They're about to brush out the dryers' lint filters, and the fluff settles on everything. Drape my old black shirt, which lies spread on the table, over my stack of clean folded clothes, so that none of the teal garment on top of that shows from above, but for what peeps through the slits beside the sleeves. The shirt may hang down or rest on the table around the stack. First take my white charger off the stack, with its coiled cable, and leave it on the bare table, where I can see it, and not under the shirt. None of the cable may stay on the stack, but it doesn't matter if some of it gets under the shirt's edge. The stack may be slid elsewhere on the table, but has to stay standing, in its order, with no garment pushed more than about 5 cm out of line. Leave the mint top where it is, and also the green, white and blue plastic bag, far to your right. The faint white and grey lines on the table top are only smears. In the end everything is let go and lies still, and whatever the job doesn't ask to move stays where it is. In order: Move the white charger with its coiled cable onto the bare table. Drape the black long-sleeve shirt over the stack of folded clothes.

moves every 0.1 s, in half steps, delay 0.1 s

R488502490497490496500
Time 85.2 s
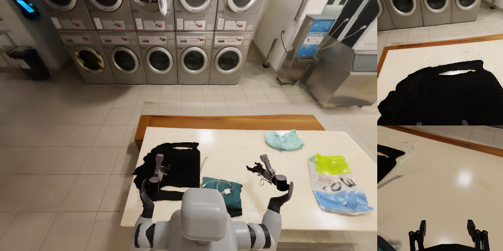C548 R622770387469557576592499539071e609757269 L455771386508556582599502489070e435765261

R476504478497480492500
R458508461493462485500
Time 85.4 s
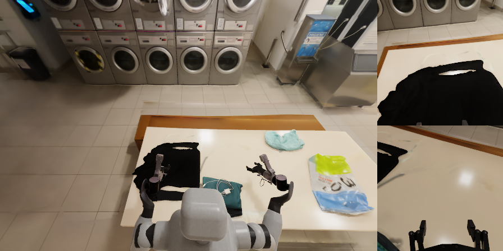C548 R620770385465558573589497545071e611756268 L455771386508556582599502489070e435765261

R446512449491450481500e575442466
R443514443488446480494e584428469
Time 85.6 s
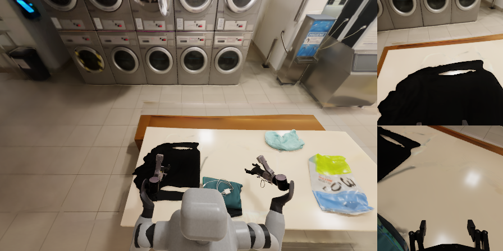C548 R614770381456562565580494560071e617751266 L455771386508556582599502489070e435765261

R444522435485444474494
R438518436486442476493
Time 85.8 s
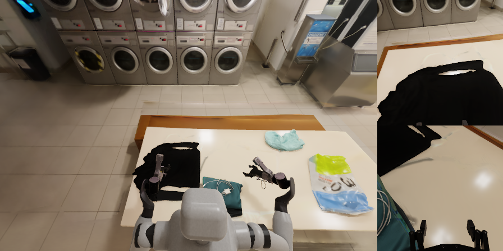C548 R608772374450569552565491575067e624745264 L455771386508556582599502489070e435765261

R438514438488442478500
R438512440490444477494e559416512
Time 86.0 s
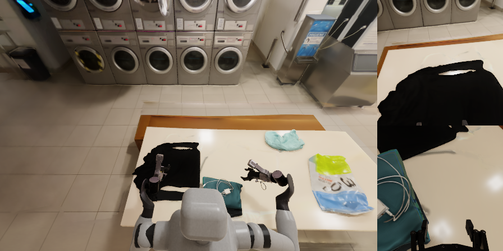C548 R601773368446575538548490587064e629739265 L455771386508556582599502489070e435765261

R438512438488442476495e561404522
R442516435486442476494
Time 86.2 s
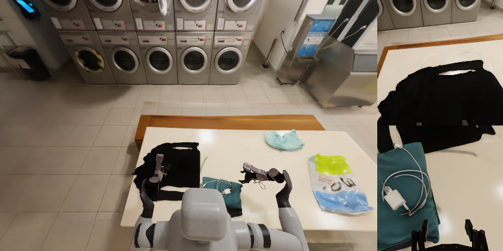C548 R595775362445580524528490596061e635730267 L455771386508556582599502489070e435765261

R442512439488442478500
R443508443490444479495e528416552
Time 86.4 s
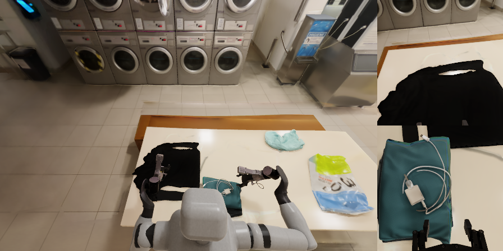C548 R588776355448585509507494600059e638722271 L455771386508556582599502489070e435765261

R448506446492448479500e518422558
R463502464495462483500
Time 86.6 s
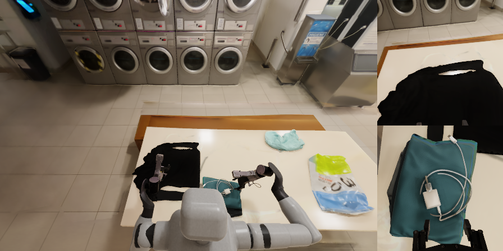C548 R583778349454589496488498599057e640715276 L455771386508556582599502489070e435765261

R474498480498472488500
R487496494499486494500
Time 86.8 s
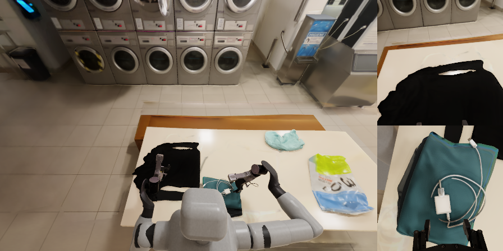C548 R580778346458590490478500598057e641711280 L455771386508556582599502489070e435765261

R496494501
R500496502
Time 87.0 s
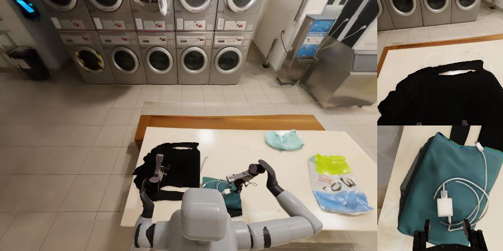C548 R579777346459591490476500597057e641710281 L455771386508556582599502489070e435765261

hold
hold
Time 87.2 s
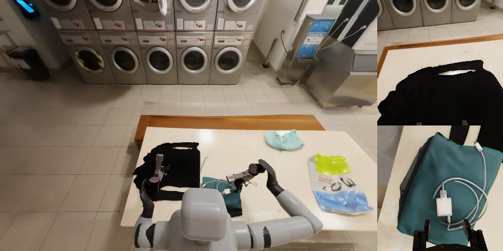C548 R579777346459591490476500597057e641710281 L455771386508556582599502489070e435765261

R493518497
R487538494500498500500
R476562490
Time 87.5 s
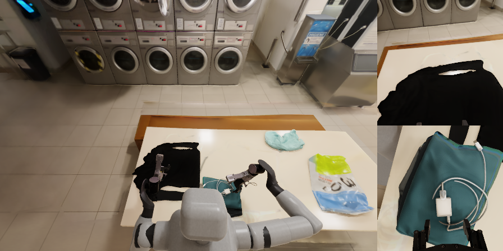C548 R578781346459591490476500597057e640711282 L455771386508556582599502489070e435765261

R471574487500496502500
R475564486e494514511
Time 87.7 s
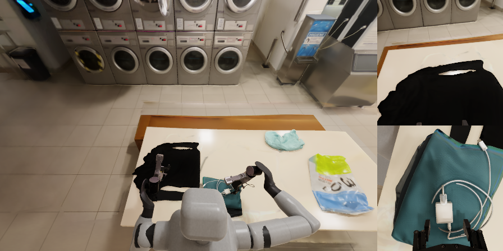C548 R575788346459591490475499597057e640713283 L455771386508556582599502489070e435765261

R482550489e494508513
R491524497500500500465
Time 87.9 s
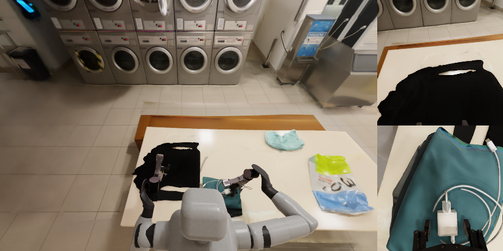C548 R574793344459590489474500597057e639714283 L455771386508556582599502489070e435765261

R496508501500500500465
R498500502500500500476
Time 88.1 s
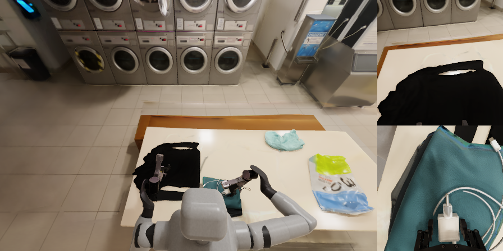C548 R573794344459590489474500597033e639715284 L455771386508556582599502489070e435765261

R500500502500500500490
R500500502500500500490
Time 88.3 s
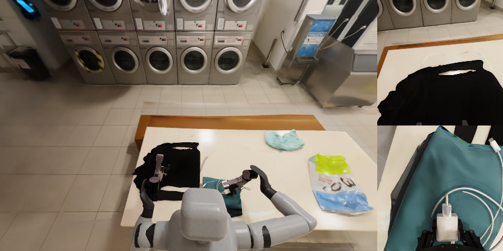C548 R573794344459590489474500597033e639715284 L455771386508556582599502489070e435765261

R500500502500500500490
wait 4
R505482503
R509462506
